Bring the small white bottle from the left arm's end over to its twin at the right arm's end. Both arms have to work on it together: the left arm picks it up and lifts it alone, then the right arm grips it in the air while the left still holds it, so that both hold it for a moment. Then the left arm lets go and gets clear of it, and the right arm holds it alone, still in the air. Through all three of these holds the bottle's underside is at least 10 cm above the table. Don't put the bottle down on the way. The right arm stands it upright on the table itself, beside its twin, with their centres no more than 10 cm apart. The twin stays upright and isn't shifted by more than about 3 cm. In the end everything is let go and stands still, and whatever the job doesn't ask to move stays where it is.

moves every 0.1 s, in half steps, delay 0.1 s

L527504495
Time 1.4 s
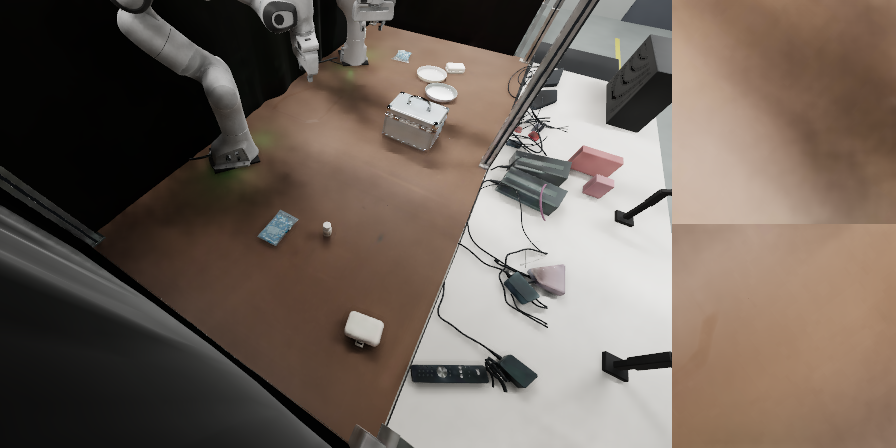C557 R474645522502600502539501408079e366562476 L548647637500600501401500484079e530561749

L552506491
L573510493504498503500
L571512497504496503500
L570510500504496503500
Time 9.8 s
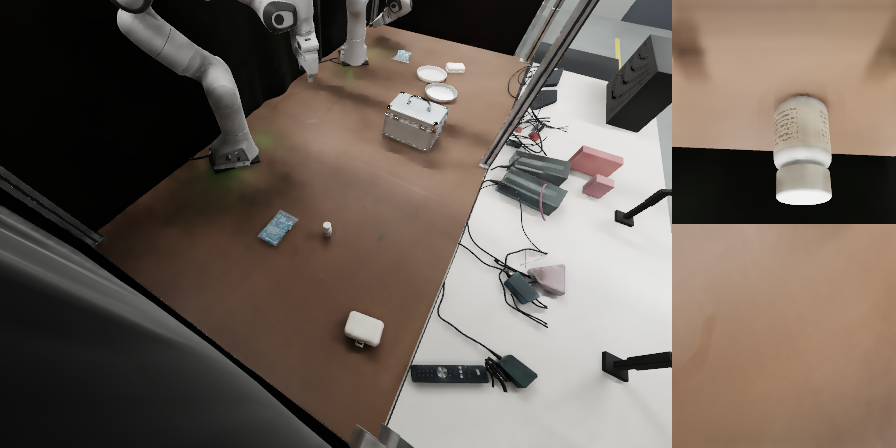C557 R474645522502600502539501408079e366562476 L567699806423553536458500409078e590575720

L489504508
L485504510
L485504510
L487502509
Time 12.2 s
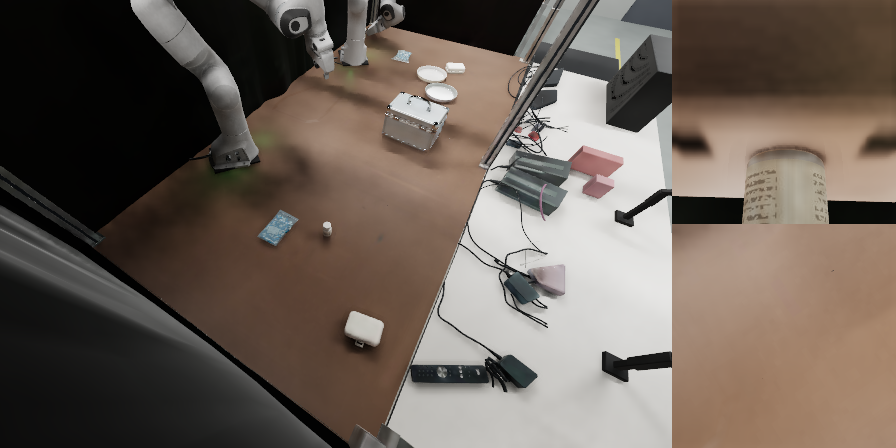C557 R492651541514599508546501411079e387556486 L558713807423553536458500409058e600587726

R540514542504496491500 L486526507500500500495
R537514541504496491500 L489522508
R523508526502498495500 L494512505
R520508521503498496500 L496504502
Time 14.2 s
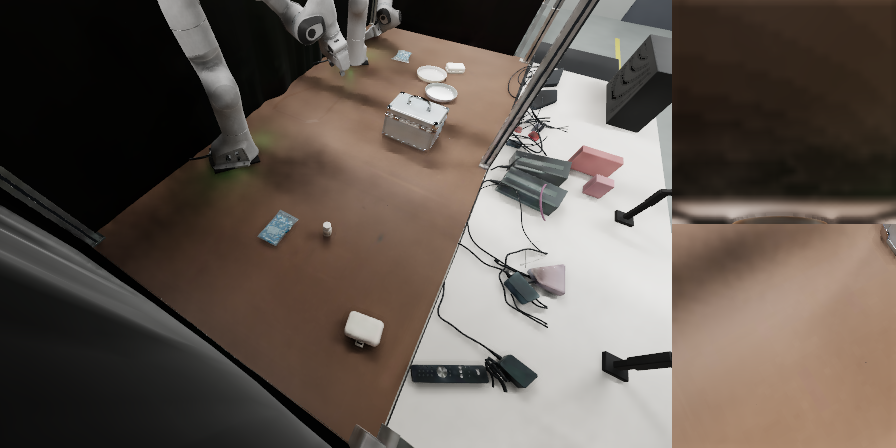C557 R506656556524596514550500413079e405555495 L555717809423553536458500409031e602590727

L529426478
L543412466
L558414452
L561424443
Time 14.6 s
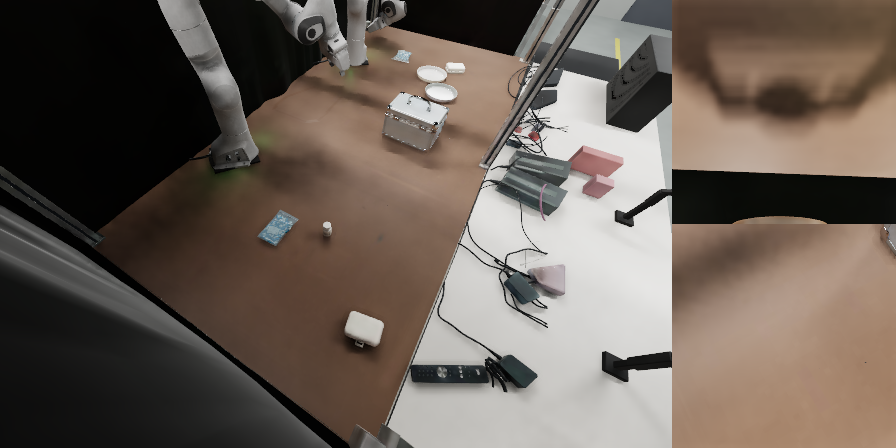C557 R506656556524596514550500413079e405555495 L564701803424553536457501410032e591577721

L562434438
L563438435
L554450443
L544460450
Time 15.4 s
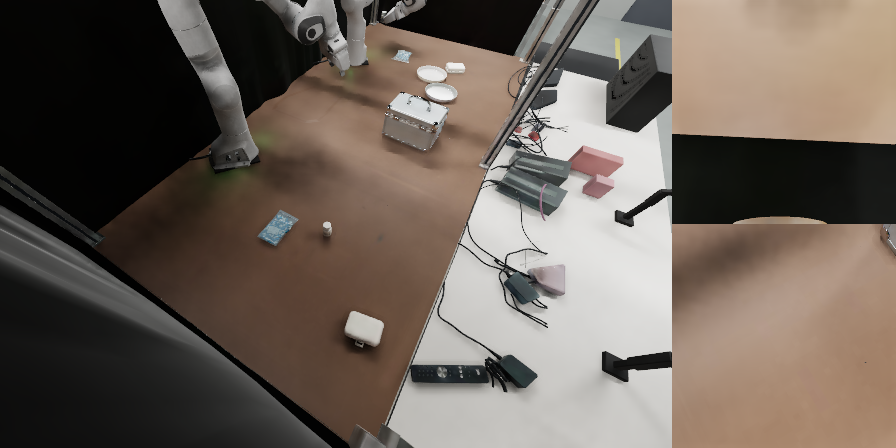C557 R506656556524596514550500413079e405556495 L583684783423553536457501410032e567561716

L541466445
L526476464
L519480467
L525478458
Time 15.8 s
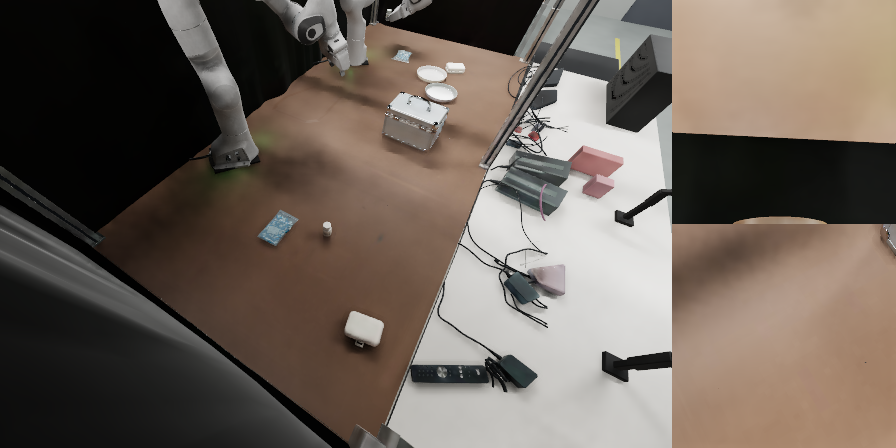C557 R506656556524596514550500413079e405556495 L591678774424553536457501410032e562559717

L538466439
L524478460
L517482464
L523478457
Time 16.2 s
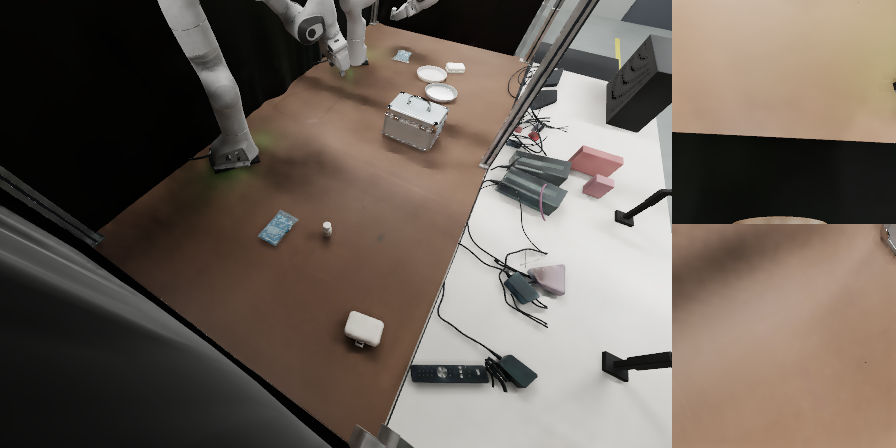C557 R506656556524596514550500413079e405556495 L596674767423553536458501409032e560558718

L534466439
L522476459
L515482463
L519478454
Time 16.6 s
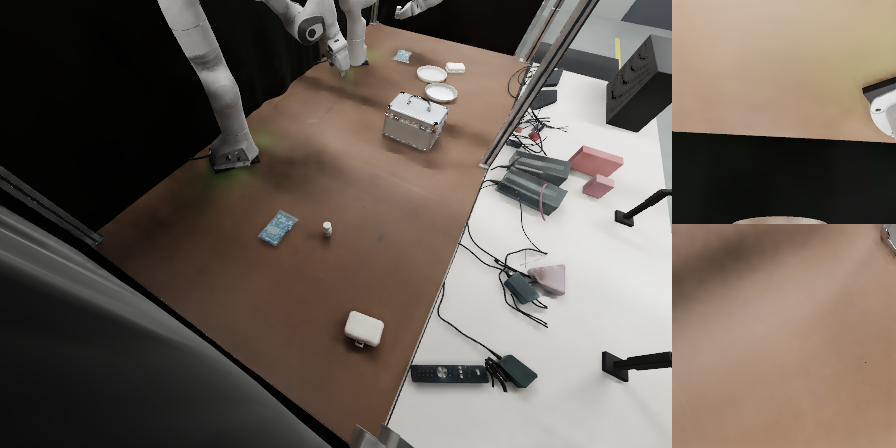C557 R506656556524596514550500413079e405556495 L601669758423553536458501409032e558558717

L530468437
L519478459
L513482464
L513480460
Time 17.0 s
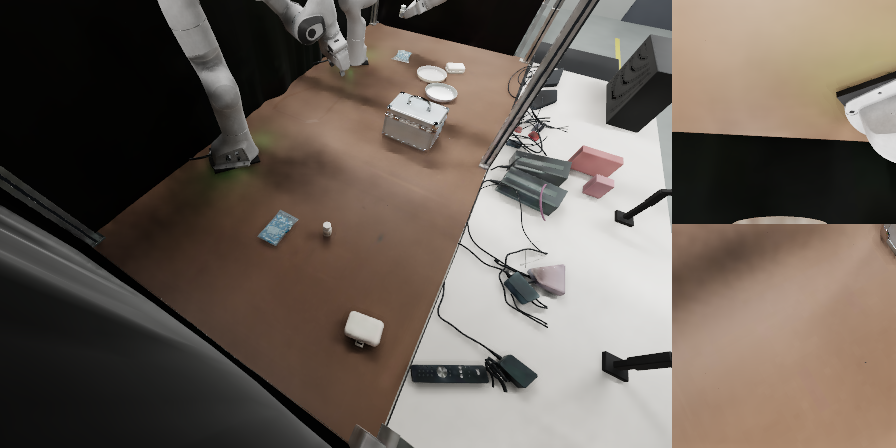C557 R506656556524596514550500413079e405556495 L606665748423553536458501409032e558558716

L520472447
L516478453
L505490479
L503492485
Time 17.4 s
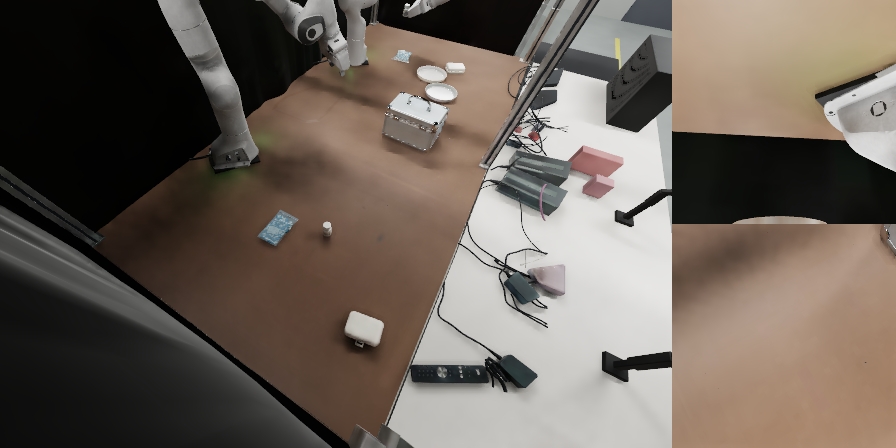C557 R506656556524596514550500413079e405556495 L610660740424553537457501410032e558558715

L503490480
L506488477
L505490479
L503492485
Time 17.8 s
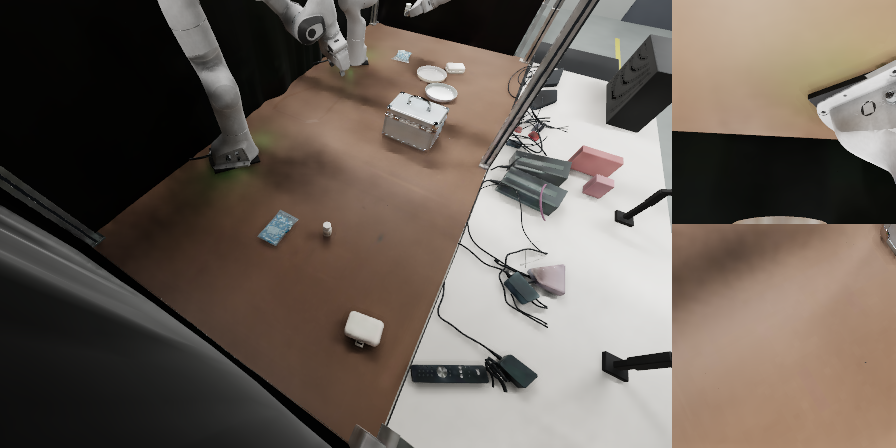C557 R506656556524596514550500413079e405556495 L611659737424553536457501410032e558558714

L502494486
L503492485
L503494485
L502494487
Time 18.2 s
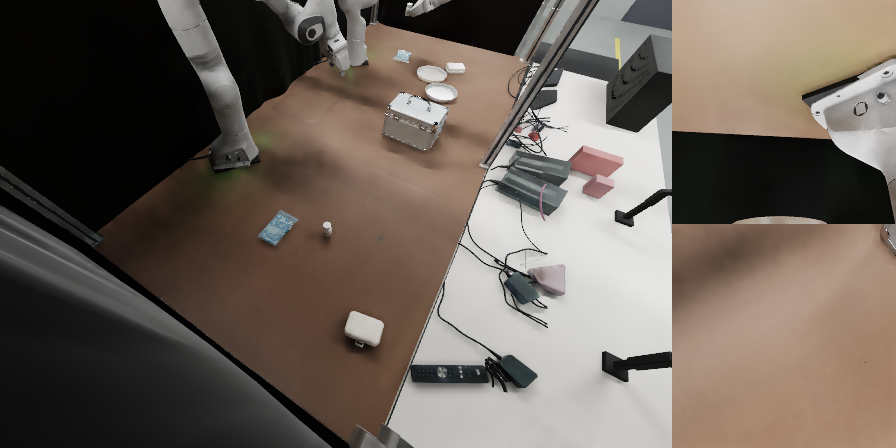C557 R506656556524596514550500413079e405556495 L612658734424553536457501410032e558558713

L499496494
L496498497
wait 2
L500500491e500500500
L506506472498498496500e502500495
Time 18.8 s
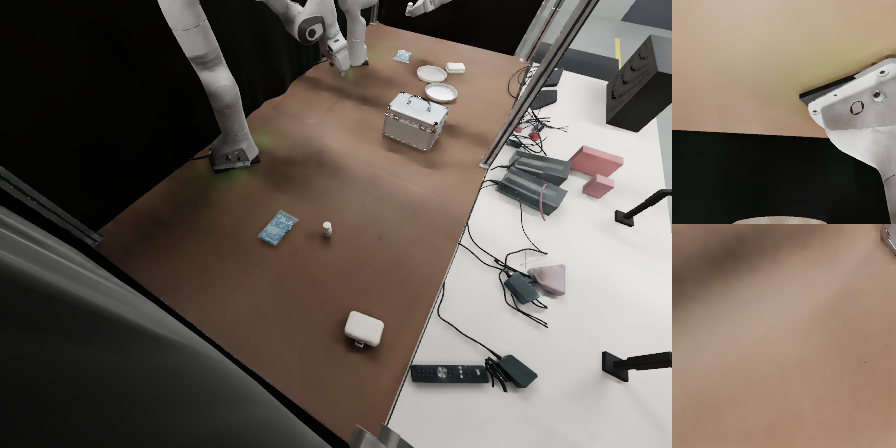C557 R506656556524596514550500413079e405556495 L612657733423553536458500409032e558558712

L512514446495498491500e502502487
L518522418494498488500e502502478
L518528391494498485500e505504470
L517532369492494484500e507506465
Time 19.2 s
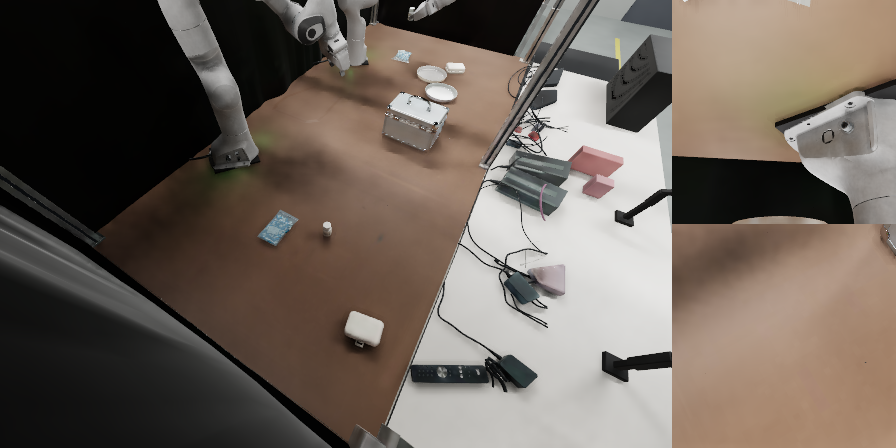C557 R506656556524596514550500413079e405556495 L615661717428561532459500409032e558558709

L511532348489492483500e505506461
L504532331487490484500e503508458
L491534311487488484500e501508454
L477534296485484485500e497510452
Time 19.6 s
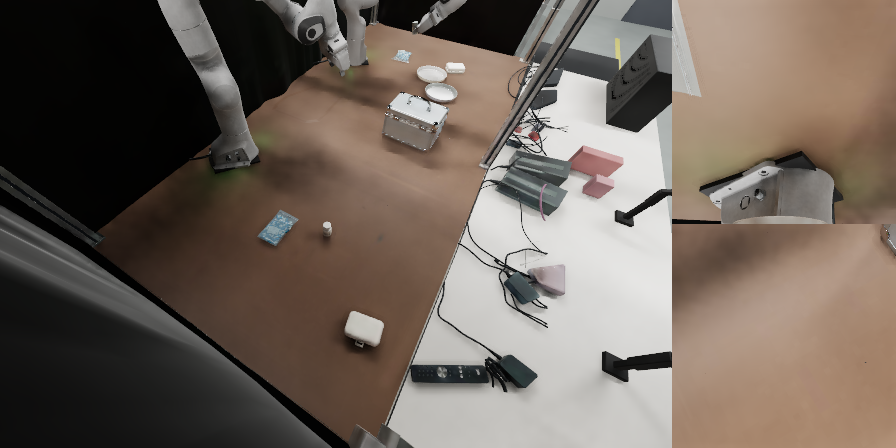C557 R506656556524596514550500413079e405556495 L616668681434572521466497406032e558560701

L461530290485480488500e492510450
L441524287484478490500e488510450
L423520288484476495500e485512449
L402518291485472501500e483514450
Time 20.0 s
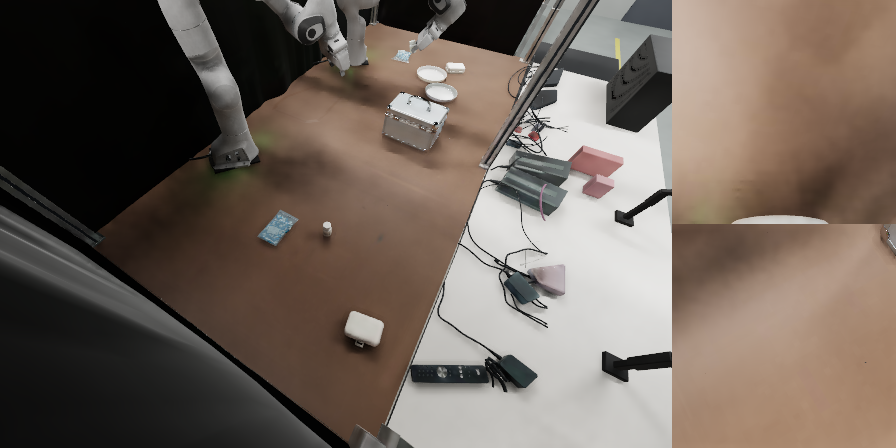C557 R506656556524596514550500413079e405556495 L603673635438579502481487403032e556562690

L387514302486470507500e480514449
L376510314489470510500e476514454
L365504331493468513500e472514456
L356502350495468516500e470514459
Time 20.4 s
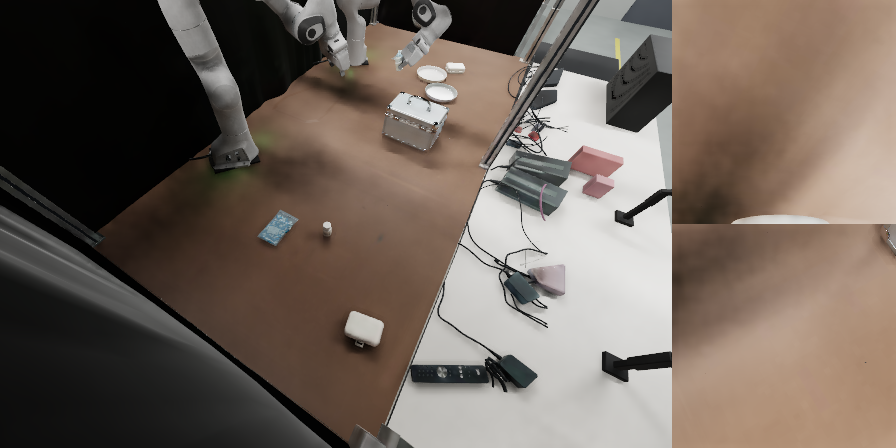C557 R506656556524596514550500413079e405556495 L577675595435573482504479402032e551565681

L354502371497468520500e468514465
L355504391502470521500e469514467
L361502410505470522500e469514471
L367500427507472521500e469512475
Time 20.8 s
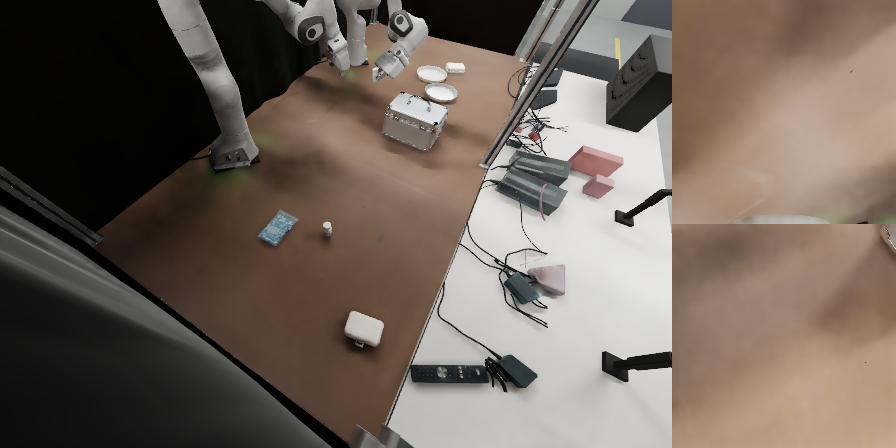C557 R506656556524596514550500413079e405556495 L545675571429563467529484406032e544567674

L378502444507476519500e471510479
L392502457509480518500e475510482
L410504470508482516500e478510484
L429504481507486514500e483506489
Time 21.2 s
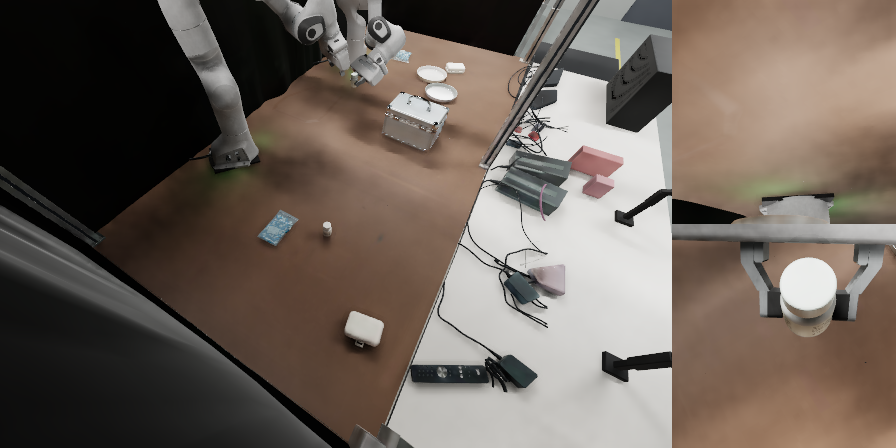C557 R506656556524596514550500413079e405556495 L521675562427555460545495411032e539569670

L449504488507490510500e489506492
L473502492505494504500e495504494
L493500495e499502498
hold
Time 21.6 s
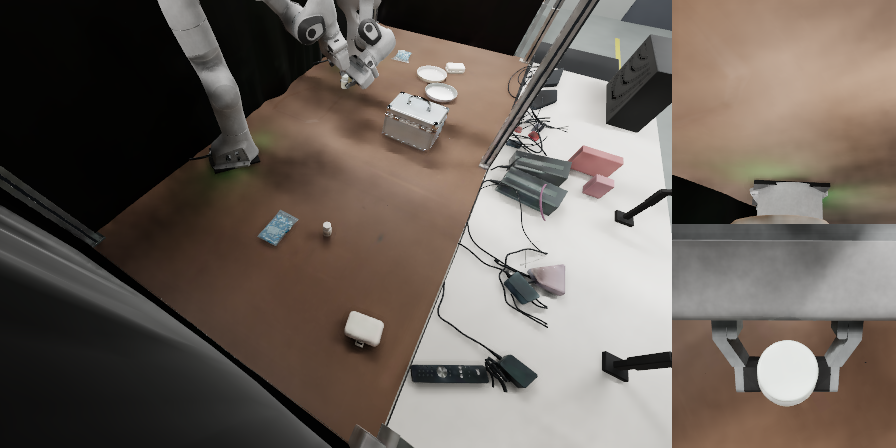C557 R506656556524596514550500413079e405556495 L514676560427553458550500413032e537570669

hold
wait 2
R512510505500500500495
R522520511500500500495
R532532517500500500491
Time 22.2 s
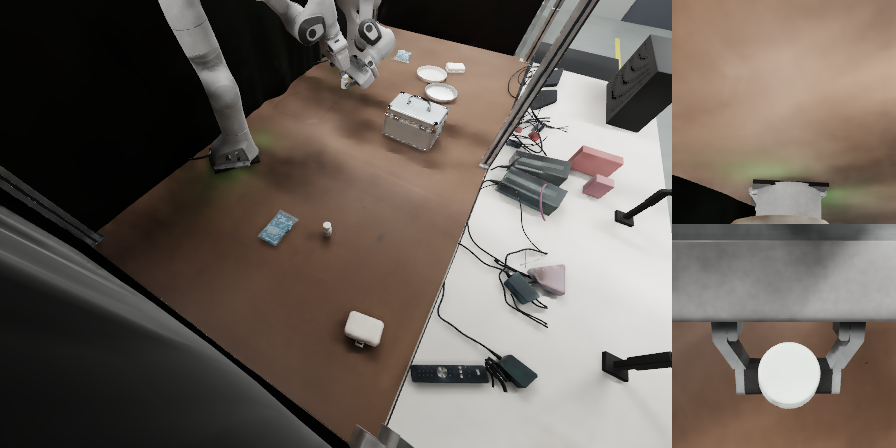C557 R508658557524596514550500413070e408556497 L514676560427553458550501413032e537570669

R531532516500500500493
R521518509500500500495
R514514506500500500496
R512514505499500498493
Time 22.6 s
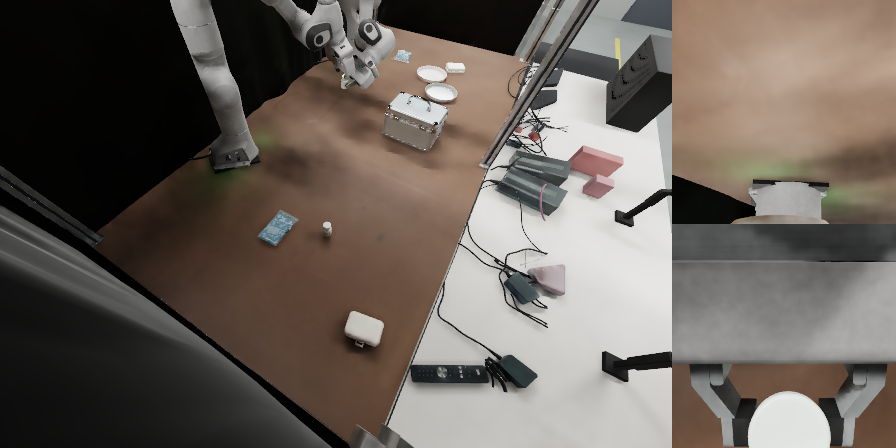C557 R512663560523596514550500413059e415558500 L514676560427553458550500413032e537570669

R513520507
R513516507502500499507
R509508504
R508508503500500500495
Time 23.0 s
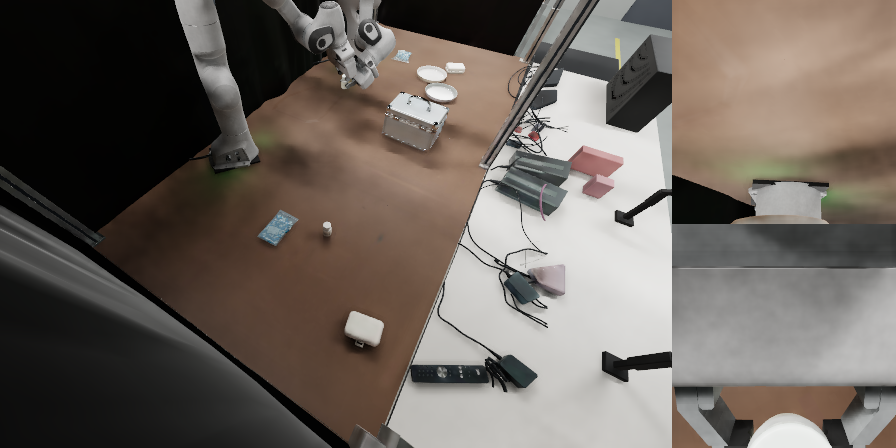C557 R515667561524596514550500413053e418559502 L514676560427553458550500413032e537570669

R506512503500500500495
R506514503500500500495
R506510503
R503504501502500499491
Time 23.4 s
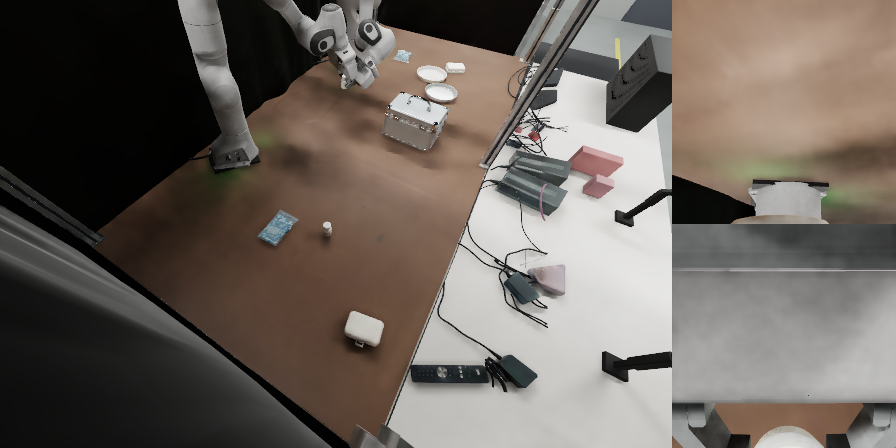C557 R516669562523596513550500413045e420559503 L514676560427553458550500413032e537570669

R503500501502500499495
R500498500500500500491
R499500498500500500491
R499500498500500500491
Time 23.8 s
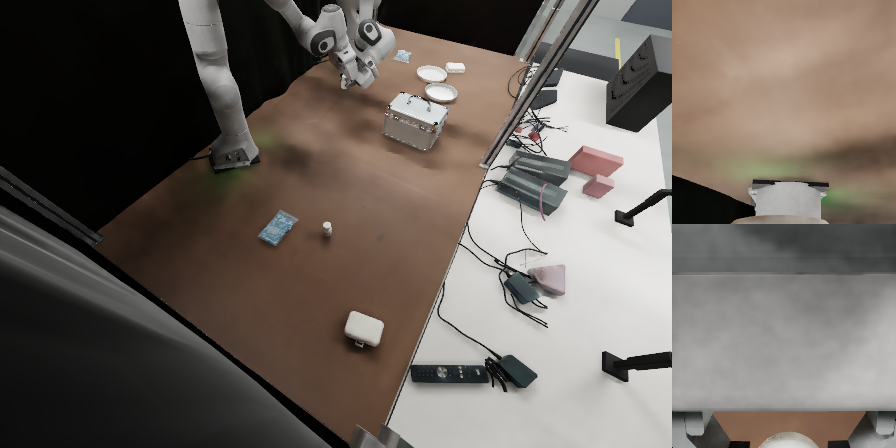C557 R516669562523596514550500413029e421560503 L514676560427553458550500413032e537570669

R500500500500500500491
R500500500500500500495
R500500500500500500495
R500500500500500500495
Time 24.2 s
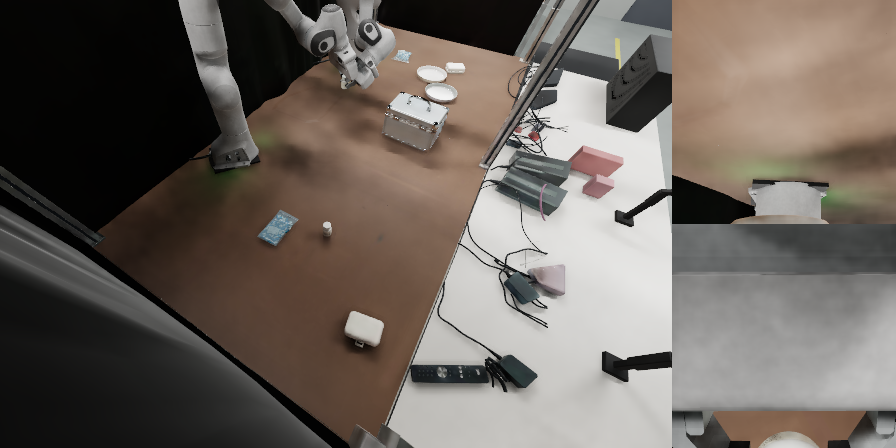C557 R516669562523596514550500413029e421560503 L514676560427553458550500413032e537570669

R500500500500500500506
hold
R500500500
R500500500
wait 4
L501498502500500500540
L501498502500500500540
R500500500 L510492506500500500534
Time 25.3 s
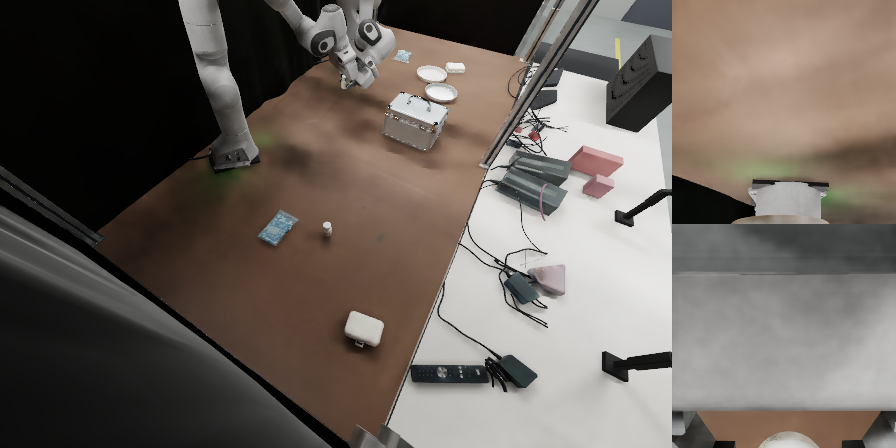C557 R516669562523596514550500413029e421560503 L514676560427553458550500413065e537570669

L518484513500500500513
L533468521
L541460526
L548446531
